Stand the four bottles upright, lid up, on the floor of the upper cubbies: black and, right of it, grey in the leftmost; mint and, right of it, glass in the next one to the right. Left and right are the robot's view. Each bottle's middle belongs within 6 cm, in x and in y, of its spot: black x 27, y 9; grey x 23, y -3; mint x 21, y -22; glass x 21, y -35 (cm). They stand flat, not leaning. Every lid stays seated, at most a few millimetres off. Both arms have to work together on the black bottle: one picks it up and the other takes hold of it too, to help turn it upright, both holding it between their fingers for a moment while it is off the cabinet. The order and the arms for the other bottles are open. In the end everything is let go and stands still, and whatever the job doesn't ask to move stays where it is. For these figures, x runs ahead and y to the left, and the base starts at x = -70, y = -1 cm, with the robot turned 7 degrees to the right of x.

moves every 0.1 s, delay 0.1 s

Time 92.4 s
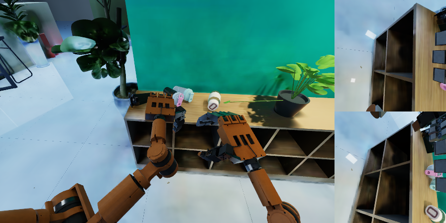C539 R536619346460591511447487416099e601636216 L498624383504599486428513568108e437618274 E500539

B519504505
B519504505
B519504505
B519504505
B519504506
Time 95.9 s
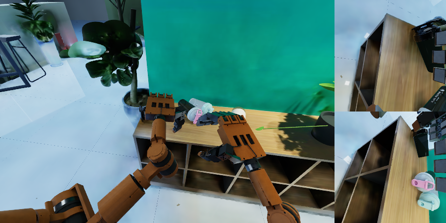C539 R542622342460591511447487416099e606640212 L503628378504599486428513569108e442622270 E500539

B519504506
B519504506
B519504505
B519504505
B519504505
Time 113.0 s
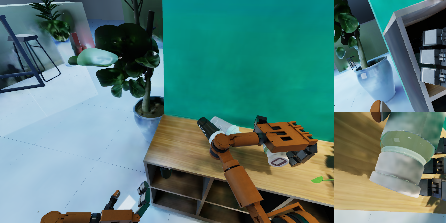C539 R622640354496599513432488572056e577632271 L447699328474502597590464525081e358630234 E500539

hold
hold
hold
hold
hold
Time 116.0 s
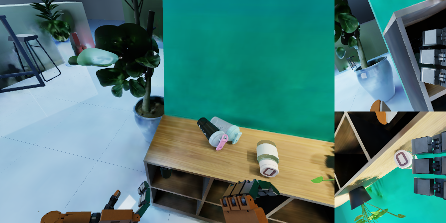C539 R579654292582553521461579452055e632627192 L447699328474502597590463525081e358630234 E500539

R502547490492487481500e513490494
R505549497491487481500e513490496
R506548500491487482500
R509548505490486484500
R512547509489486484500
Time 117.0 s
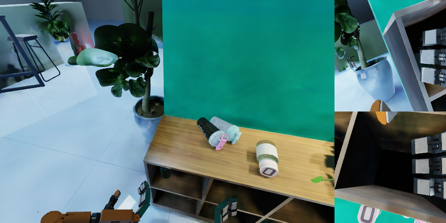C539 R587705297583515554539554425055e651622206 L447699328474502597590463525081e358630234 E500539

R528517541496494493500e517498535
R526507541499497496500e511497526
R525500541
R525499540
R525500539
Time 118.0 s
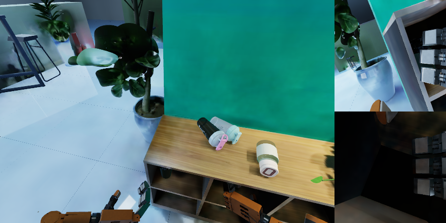C539 R612713335579512560549546426055e662620234 L447699328474502597590463525081e358630234 E500539

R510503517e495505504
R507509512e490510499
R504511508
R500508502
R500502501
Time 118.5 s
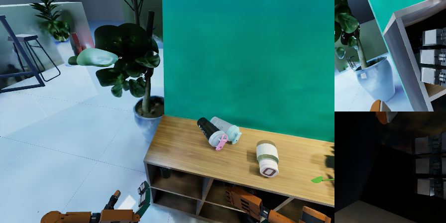C539 R617716341580511560549546426055e660623237 L447699328474502597590463525081e358630234 E500539

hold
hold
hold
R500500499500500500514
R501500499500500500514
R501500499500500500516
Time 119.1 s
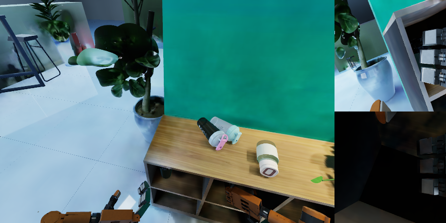C539 R617716341579511560549546426066e659623237 L447699328474502597590463525081e358630234 E500539

R501500499500500500512
R494500488e495504482
R487499477e493505473
R480499466
R474500458
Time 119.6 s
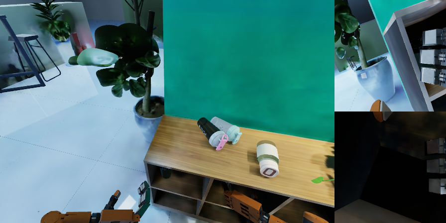C539 R613716335579511560550546426081e658624229 L447699328474502597590463525081e358630234 E500539

R473500456
R473500455
R473499455
R473499455
R476486455505504507500e470498447
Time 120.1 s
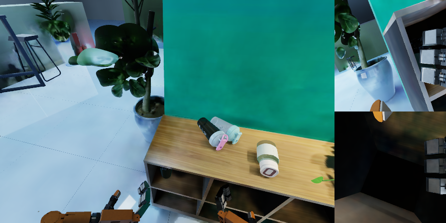C539 R599715312579510560550546427081e652624212 L447699328474502597590463525081e358630234 E500539

R478474455510507514500e460495438
R485468463512509517500
R491466471513510518500
R495464479513510518500
R496463484513510518500
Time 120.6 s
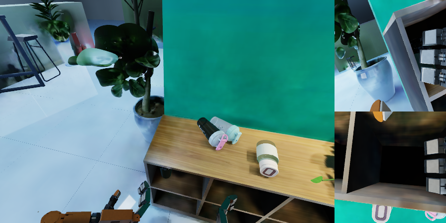C539 R590701295582518553528568433081e636622190 L447699328474502597590463525081e358630234 E500539

R497463488513510518500
R498463491512510519500
R499463496511510519500
R500462500511511519500e472499489
R502463505509512520500e470499489
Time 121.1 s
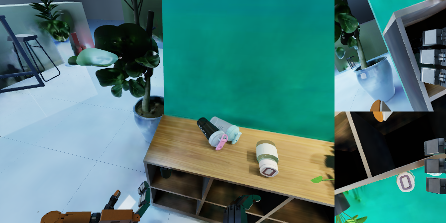C539 R588680290582538543486586451081e623622182 L447699328474502597590463525081e358630234 E500539

R502464508507512520500
R504466514506512520500
R505468518505512520500
R507469522504514520500
R508471524503514520500
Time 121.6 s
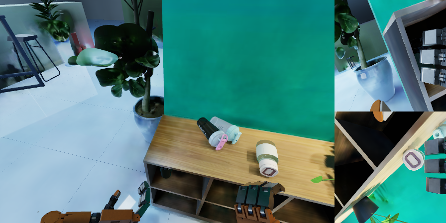C539 R590661297571562532445578469081e608622179 L447699328474502597590463525081e358630234 E500539

R509475526503514520507
R510476528503515520507e452504508
R511478529503516518500e447504513
R512480528502517518500
R512481528503517518500
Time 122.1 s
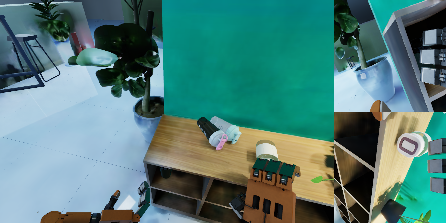C539 R595648311552584518416554492088e586624184 L447699328474502597590463525081e358630234 E500539

R513482528503518517500
R513483527504518516506
R513484526504518516506e464508546
R513485526504518516500e469507552
R513486527505518517500
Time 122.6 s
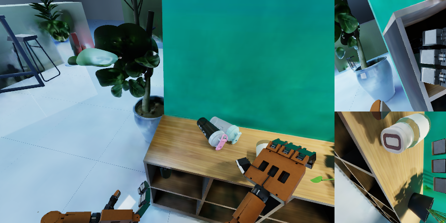C539 R602639326529595510407526525094e564628205 L447699328474502597590463525081e358630234 E500539

R513486527505519516500
R513487527505519515500e503515575
R514487527505519515506e504507577
R515488527506519515506
R514489526505518514500
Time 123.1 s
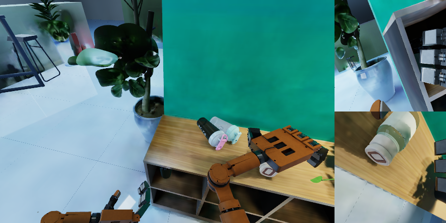C539 R610632340505599512419497558099e559631240 L447699328474502597590463525081e358630234 E500539

R514492524504518514500e504483568
R511495521505515511506
R509500516503511508506
R505501507501506504500
R501501502e507501508
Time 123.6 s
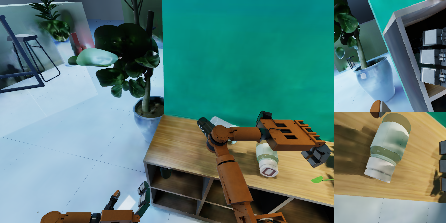C539 R615630349490598518438480576106e560624268 L447699328474502597590463525081e358630234 E500539

Re507503503
hold
hold
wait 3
R497516499499501499500
R494532498498502498500
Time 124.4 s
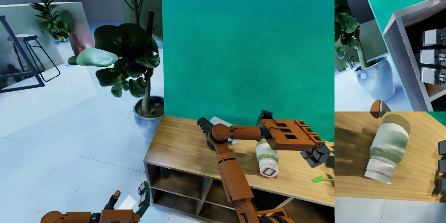C539 R616631350490598520440478577105e562625270 L447699328474502597590463525081e358630234 E500539

R496538498
R498538499e513510497
R499534499e515510499
R501530499
R503517498500500499468
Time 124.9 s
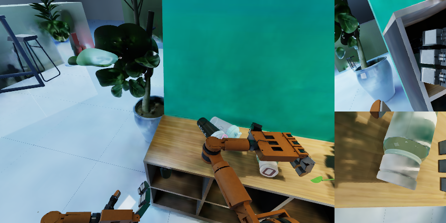C539 R614650350491598518441480578105e566628268 L447699328474502597590463525081e358630234 E500539

R504504497500500499468
R503500498500500500486
R503500499500500500481e513505503
R501490498499499499500e514507502
R499480496498497498500
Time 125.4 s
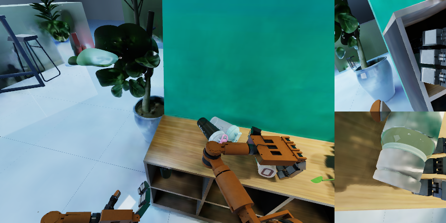C539 R615652348492598517440482578056e569630267 L447699328474502597590463525081e358630234 E500539

R495475493497492495500
R492476488496489492500
R492481487495488492500
R492486488495488492500e516515477
R495493493498493495500e515510490
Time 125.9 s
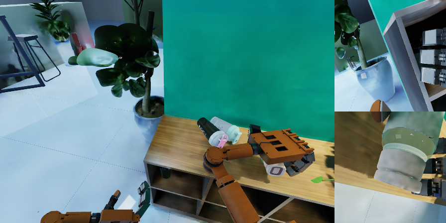C539 R612642344499600509428493570056e571634259 L447699328474502597590463525081e358630234 E500539

R499499498
hold
hold
hold
R493495489498496497500
R486491479497491494500
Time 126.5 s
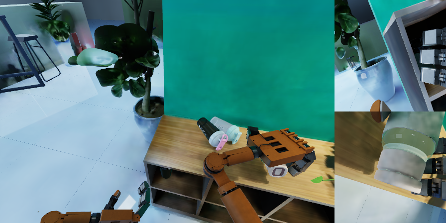C539 R611640341504600507423498564056e576638254 L447699328474502597590463525081e358630234 E500539

R484492476495486491500
R484493475493482489500
R485495476493481488500e528511455
R485496477493481488500e532508456
R487499478493481488500
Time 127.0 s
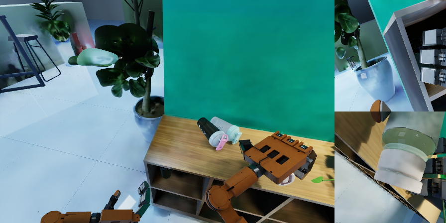C539 R603636329521598500410519539056e584642233 L447699328474502597590463525081e358630234 E500539

R487499479493481488500
R488501478493481488500
R487502478493481488500e535492455
R488503477492481487500e535488456
R488503477493481487500
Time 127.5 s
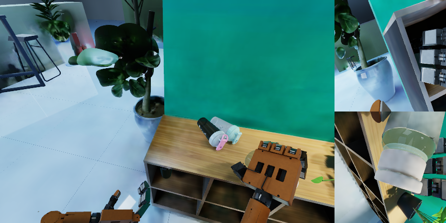C539 R595635317542591499409542502056e602641212 L447699328474502597590463525081e358630234 E500539

R488505477493481487500
R488506476492481487500
R488510475492482487500e540477471
R488513473493482486500e540474474
R489519473493482486500
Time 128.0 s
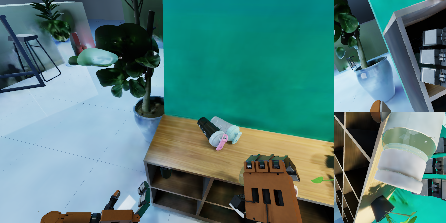C539 R589639305562579506427560466056e624632196 L447699328474502597590463525081e358630234 E500539

R490524473493483485500
R493531475493484484500
R494538477493484484500e525479492
R497544483493485483500e519484494
R499549488493485482500
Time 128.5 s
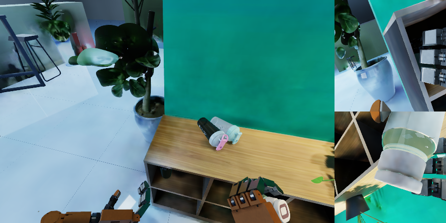C539 R584653293576563517457568441056e641621190 L447699328474502597590463525081e358630234 E500539

R502550495494486482500
R504550500494485482500
R505550504493485482500e510498509
R506549507493485482500e507500508
R509547511494485482500
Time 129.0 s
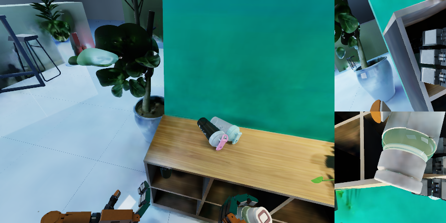C539 R585683290586538535502566425056e650618196 L447699328474502597590463525081e358630234 E500539

R510548515494485483500
R513547521494486483500
R515546526494486483500e510507532
R520533534495489487500e511504532
R524518541498493491500
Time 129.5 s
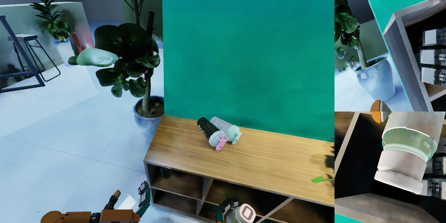C539 R590707298583520553537551422056e655621209 L447699328474502597590463525081e358630234 E500539

R524505542501496496500
R524501540
R525499541e506498520
R525498540e504499516
R523498537
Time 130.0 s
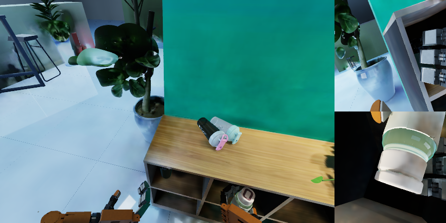C539 R605712320581517557544546423056e661620225 L447699328474502597590463525081e358630234 E500539

R521499535
R517499529
R513499523e498502507
R511501519e495505502
R510502517
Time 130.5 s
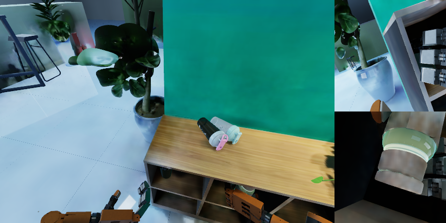C539 R614712336581516557545547424056e663620234 L447699328474502597590463525081e358630234 E500539

R506507512
R503511508
R501508504
R500502501e495504495
Re497503494
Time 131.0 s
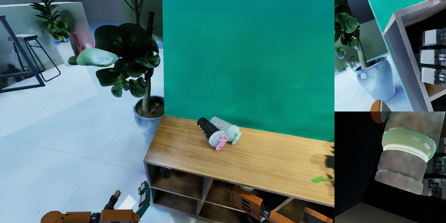C539 R617715341580514558546547425056e660622236 L447699328474502597590463525081e358630234 E500539

hold
hold
hold
hold
hold
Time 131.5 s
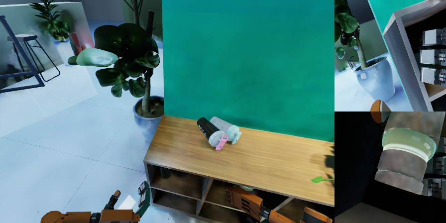C539 R617715341580514558546547425056e660623235 L447699328474502597590463525081e358630234 E500539

R501500499500501500515
R501500499500500500515
R501500499500500500515
R501500499500500500512e496503492
R494500488e495504483
R487499477
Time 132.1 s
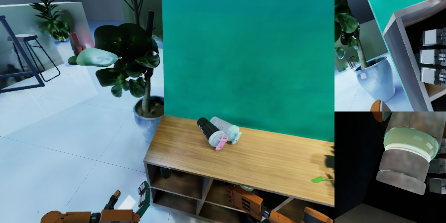C539 R617715340581514557545547424082e659623233 L447699328474502597590463525081e358630234 E500539

R480499468
R476501460
R476500458
R475500457
R475500456
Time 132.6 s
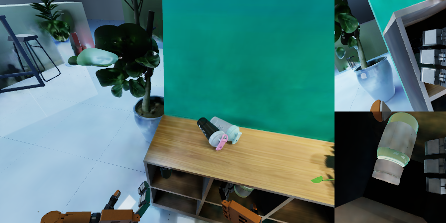C539 R607715324580514558547547425081e656624220 L447699328474502597590463525081e358630234 E500539

R475500456
R476490455502503506500e478496454
R477481454504504513500e474492448
R481472459506505518500
R487468467507507520500
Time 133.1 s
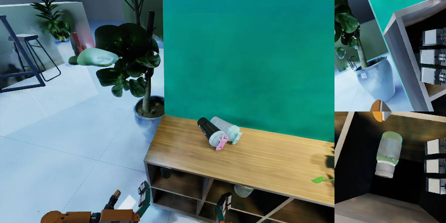C539 R592708298580522556537556426081e646622198 L447699328474502597590463525081e358630234 E500539

R492466475508508521500
R494465480508508521500
R494465484508508520500
R495465489508508520500
R496465494507509521500
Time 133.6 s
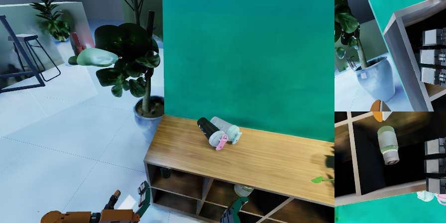C539 R587690288575543550502575433081e637617184 L447699328474502597590463525081e358630234 E500539

R497465498506510520500e478497484
R497465504505511520500e475498485
R496465509505512520500
R498466515504513520500
R499467520502513519500
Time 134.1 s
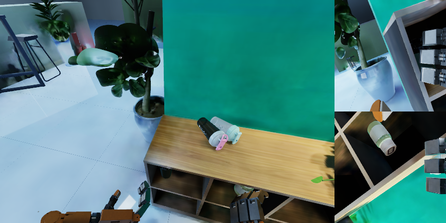C539 R585671290563565542461574445081e626617178 L447699328474502597590463525081e358630234 E500539

R500467527501514519500
R499470531499514519500
R499471537498514520500
R500473541496513519500e449508502
R501474545495513519500e440509508
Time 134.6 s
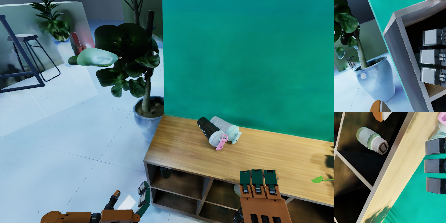C539 R584656304547583530428555458081e612620176 L447699328474502597590463525081e358630234 E500539

R501475547494514519500
R500476551493513519500
R500477553492512519500
R501478555491513519500
R500480556491512519500
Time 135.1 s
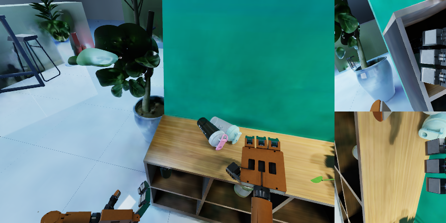C539 R584642333518598508405520476081e574626193 L447699328474502597590463525081e358630234 E500539

R498480558492512520500
R495479564492511523500e500532613
R493481570490511525500e504519629
R490482574488511525500e502498635
R492480569490510523500e500476618
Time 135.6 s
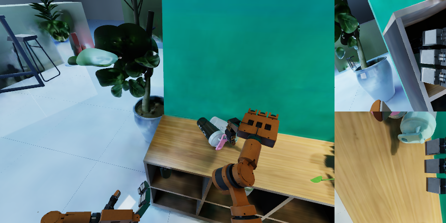C539 R585632362486599491401486497081e560631238 L447699328474502597590463525081e358630234 E500539

R498482560492510519500
R500489546494508514500
R498497535494506511500
R498498518497503506500e511488527
R501501503e510501508
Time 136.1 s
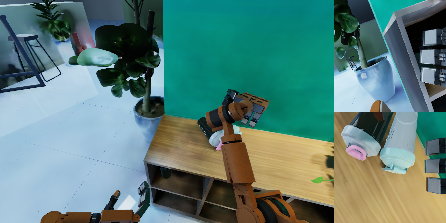C539 R583627387458589483410460514081e560617279 L447699328474502597590463525081e358630234 E500539

R502501500
hold
hold
R504514503496501502500
R506526507493501503500
R504529505494501503500
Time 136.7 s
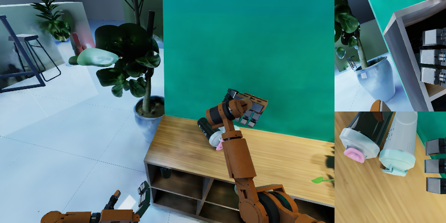C539 R584631389456587479411458517081e563617282 L447699328474502597590463525081e358630234 E500539

R501529502497500502500e518510502
R500525500e520514499
R501521498
R499517498
R499515498
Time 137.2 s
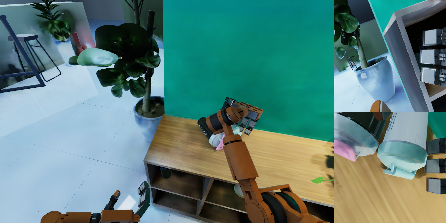C539 R585643390453585476412456519081e569620283 L447699328474502597590463525081e358630234 E500539

R499514498e514508500
R499513498e517508501
R500508500499500500490
R502504499499500500490
R501501500500500500486
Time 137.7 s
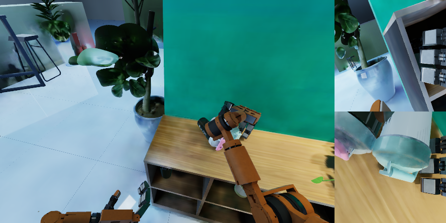C539 R585648390453585477412457519070e573623282 L447699328474502597590463525081e358630234 E500539

R501501500500500500484e510502504
R501492500e511500507
R502484500
R501474501
R500467500
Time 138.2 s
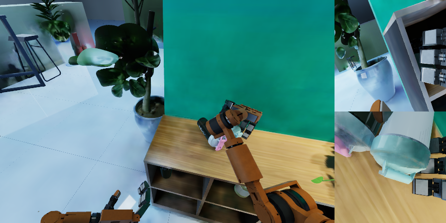C539 R585646389453585475412457520056e576623284 L447699328474502597590463525081e358630234 E500539

R499468497
R498470494e503491511
R498483496e505496508
R500496500
hold
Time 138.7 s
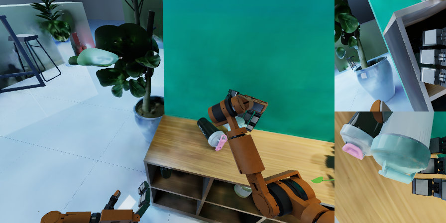C539 R585631388453585476412457519056e576619289 L447699328474502597590463525081e358630234 E500539

hold
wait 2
R496491488503496497500
R492483477507491495500
R489486470511487494500
R488488467513485492500e522536459
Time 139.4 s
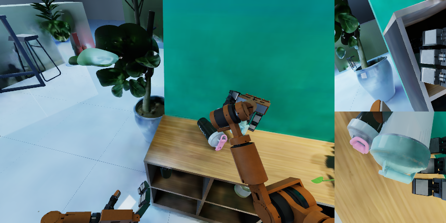C539 R583626381459589479409460508056e577624282 L447699328474502597590463525081e358630234 E500539

R489492466514484491500e531535456
R490495466514483490500
R490497465513483490500
R491498466513483490500
R491499466514483490500
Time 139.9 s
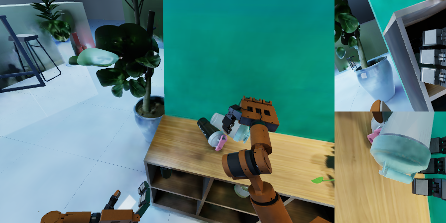C539 R577622363480598494407479471056e594640257 L447699328474502597590463525081e358630234 E500539

R493502467513484489500
R493503466513483488500e558500442
R494504465513483488500e561491443
R497506465513485486500
R498508465513485485500
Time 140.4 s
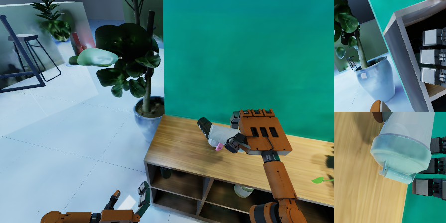C539 R572622348495599514417504444056e620643231 L447699328474502597590463525081e358630234 E500539

R499511465513485484500
R500513465513486482500
R502516464513487482500e550462486
R503519463512488481500e540463486
R505522465511489480500
